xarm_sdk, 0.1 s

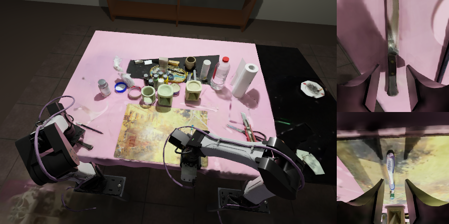R 177 -73 47, 7 -2 -100, 4 100 -2, 33. L 183 475 22, 11 32 -94, 95 -32 0, 43. Camera -101 20 845, 52 3 -85, 10 -99 2
right.set_servo_cartesian([176.7, -73.3, 46.9, -179.1, 3.8, 178.0])
right.set_gripper_position(325)
left.set_servo_cartesian([182.7, 475.1, 21.6, -179.9, -19.6, 71.3])
left.set_gripper_position(415)

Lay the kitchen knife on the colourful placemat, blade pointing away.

right.set_servo_cartesian([178.3, -89.4, 86.0, -179.3, 2.4, 171.3])
right.set_gripper_position(328)
left.set_servo_cartesian([178.8, 472.9, 12.9, -179.7, -19.6, 70.6])
left.set_gripper_position(410)
